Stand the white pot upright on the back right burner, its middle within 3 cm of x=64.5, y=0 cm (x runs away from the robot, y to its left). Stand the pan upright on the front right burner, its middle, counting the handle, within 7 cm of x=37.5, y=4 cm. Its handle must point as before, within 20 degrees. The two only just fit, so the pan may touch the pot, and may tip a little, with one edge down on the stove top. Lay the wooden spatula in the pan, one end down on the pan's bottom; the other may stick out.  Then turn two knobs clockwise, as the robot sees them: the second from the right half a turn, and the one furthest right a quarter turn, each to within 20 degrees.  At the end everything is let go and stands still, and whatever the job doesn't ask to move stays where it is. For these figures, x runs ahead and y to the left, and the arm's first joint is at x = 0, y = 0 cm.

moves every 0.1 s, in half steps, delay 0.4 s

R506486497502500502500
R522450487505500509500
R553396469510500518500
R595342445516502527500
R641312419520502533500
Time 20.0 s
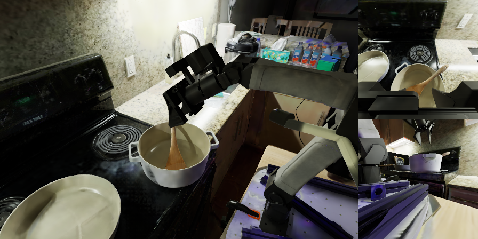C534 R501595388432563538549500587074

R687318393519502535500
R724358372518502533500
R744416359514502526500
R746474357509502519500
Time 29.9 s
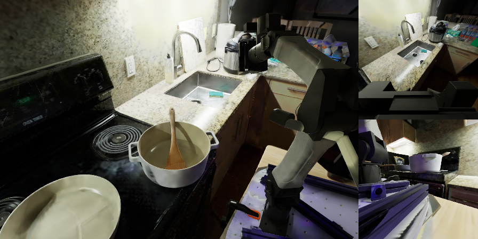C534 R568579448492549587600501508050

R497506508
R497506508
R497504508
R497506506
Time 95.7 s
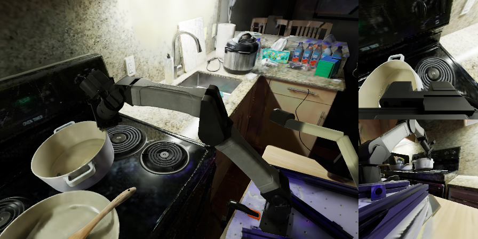C534 R435615402449565556580511559008

R532518543502516500492
R546516549502520498492
R556502548504522499493
R564488549504522499493
R571486556507526495493
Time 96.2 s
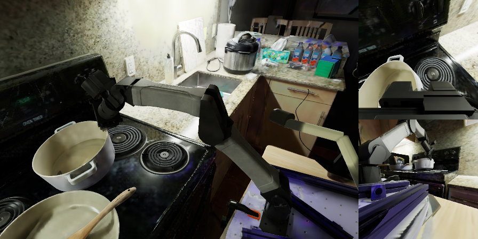C534 R436617405450565557582513556008

R576490565507528495493
R578492565507530493493
R582496564507532491493
R584502562505532491493
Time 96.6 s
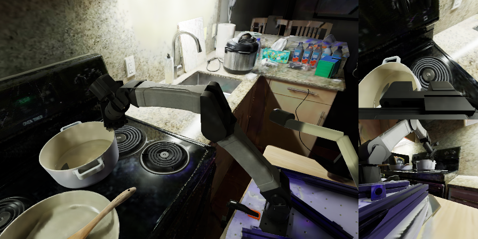C534 R439620410454566560585515550007

R586510561504532488493
R589518559504534486492
R590526561502536484492
R598534564503536480492
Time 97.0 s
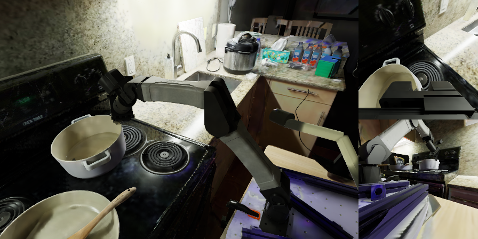C534 R445618419458564565590517541008

R595538556501534478492
R599540558501534476492
R599540558503534476492
R597542554502534474492
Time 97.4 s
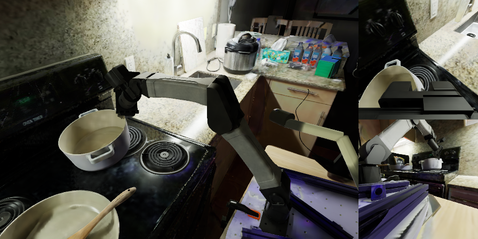C534 R448616425461562568592521533009

R591542543502530472492
R587544539502528472492
R586548534502526472492
R583552530502524470492
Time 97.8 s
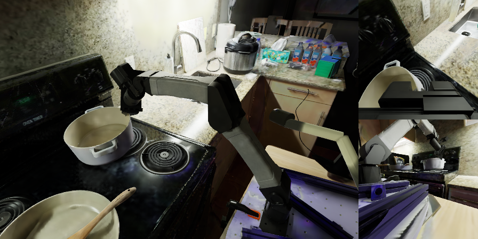C534 R452616430465562570594524526009

R579552525502522470492
R578554523502522470492
R577558525502522470492
R577560525502522472492
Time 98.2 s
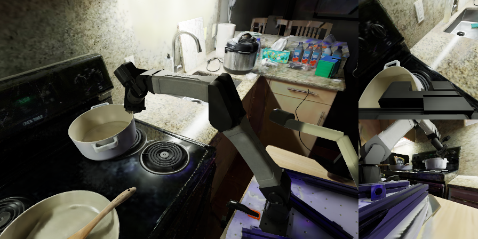C534 R454616434468562572595524521009

R575556525502520472492
R574554522502520472492
R570548516502518472492
R567548511502516472492
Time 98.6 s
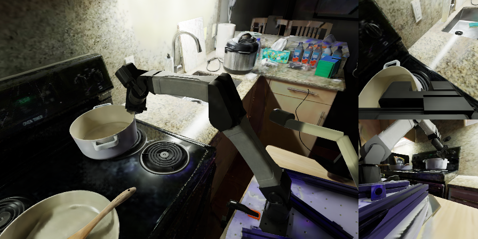C534 R456618435470562572595524519009

R567548509500516472492
R565546509500514472492
R561540509500514472492
R556534506500512474492
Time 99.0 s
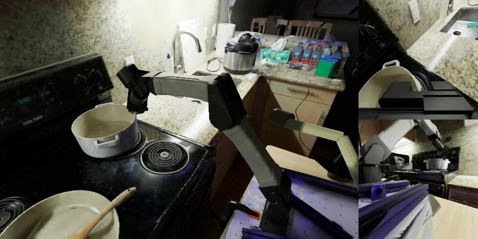C534 R457619436471562573596524517009

R548532503499508478492
R538530499497506479492
R529532496494502483492
R515530492494498487492
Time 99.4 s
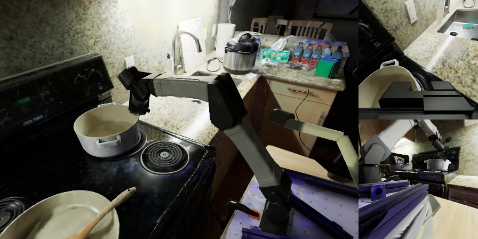C534 R459621437476562575597521514009

R506530487493496489492
R502528484493494491493
R502528486493494491493
R502528486493496491539
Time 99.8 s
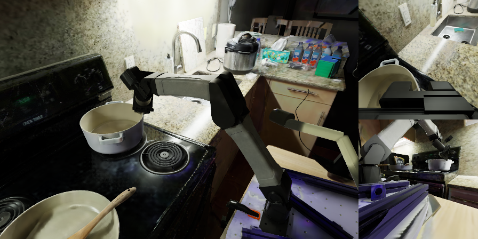C534 R464620440483561578598516509008

R502528486493496491539
R500528486493496493534
R484530473486488496512
R473532464484484498500
R474532466486484498500
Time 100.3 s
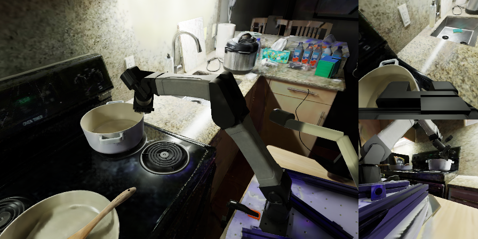C534 R466620441485560579599515507023

R478532471486486498500
R479528475488488500500
R482524483492492501500
R487518494496496501500
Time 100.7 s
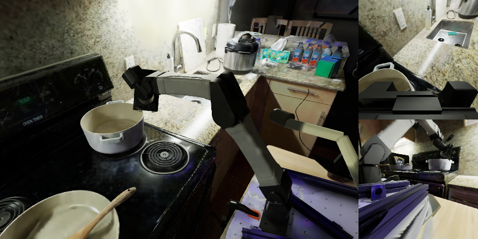C534 R468620442489559580599512505046

R492516501
R497470490
R501422478
R491398462500494502500
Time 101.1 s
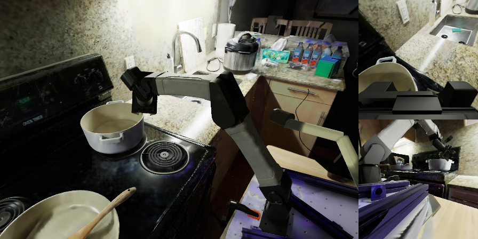C534 R466621439485563576599512510046

R484392453499490504500
R474434438496480501500
R468472429491470495500
R470504437489472490500
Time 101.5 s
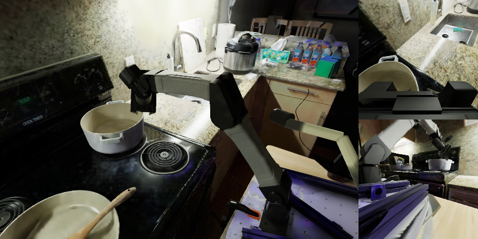C534 R465617437484564575599512511046

R465504434491468493500
R459498436494464497500
R462498442496466499500
R456496437496464499500
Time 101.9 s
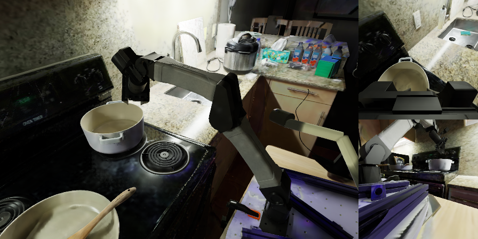C534 R459604428473563573596517522046

R453490433498462502500
R458482442499466504500
R457482435499464506500
R453480433499462506500
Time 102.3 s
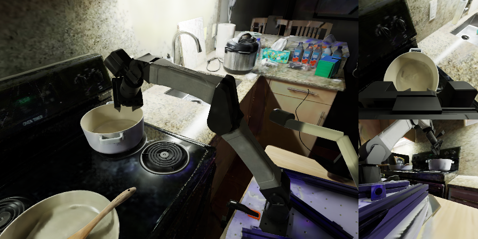C534 R453605418462567564591515538046

R460480442499466506500
R459484436499464506500
R459490430499462506500
R464496440499466504500
